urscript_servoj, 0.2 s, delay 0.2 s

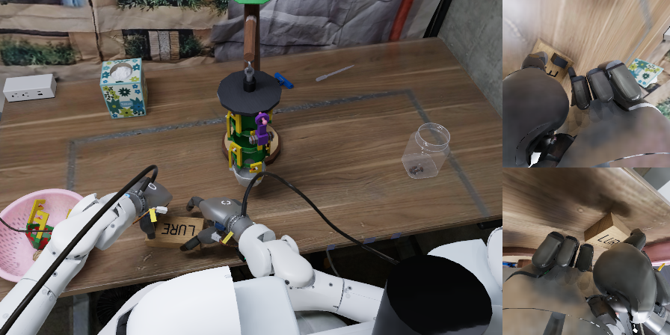R joints -52 -9 -65 -106 -61 -51 15, 398 204 30, 11 40 -91, -97 25 0, 91, tips -94 -98 230, -96 -211 231, -35 -137 137, -14 -139 133, 0 -145 126. L joints 77 66 1 -119 54 -13 -25, 424 299 47, 10 36 -93, 97 -26 0, 43, tips -84 132 217, -83 186 217, -43 145 119, -22 148 117, -5 154 112. Camera -173 166 968, 61 -11 -78, -17 -99 0
servoj([-0.9136, -0.1499, -1.1312, -1.8437, -1.0698, -0.8888, 0.2618]) # right
rq_move(7) # right
set_thumb([-0.094, -0.098, 0.230]) # right
set_index([-0.096, -0.211, 0.231]) # right
set_middle([-0.035, -0.137, 0.137]) # right
set_ring([-0.014, -0.139, 0.133]) # right
set_little([0.000, -0.145, 0.126]) # right
servoj([1.3369, 1.1565, 0.0261, -2.0778, 0.9438, -0.2221, -0.4405]) # left
rq_move(144) # left
set_thumb([-0.084, 0.132, 0.217]) # left
set_index([-0.083, 0.186, 0.217]) # left
set_middle([-0.043, 0.145, 0.119]) # left
set_ring([-0.022, 0.148, 0.117]) # left
set_little([-0.005, 0.154, 0.112]) # left

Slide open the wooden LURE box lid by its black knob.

servoj([-0.9264, -0.1467, -1.1181, -1.8091, -1.0435, -0.8577, 0.2196]) # right
rq_move(0) # right
set_index([-0.095, -0.211, 0.231]) # right
servoj([1.3348, 1.1535, 0.0374, -2.0625, 0.9525, -0.2261, -0.4264]) # left
rq_move(136) # left
set_index([-0.082, 0.185, 0.217]) # left
set_ring([-0.022, 0.148, 0.118]) # left
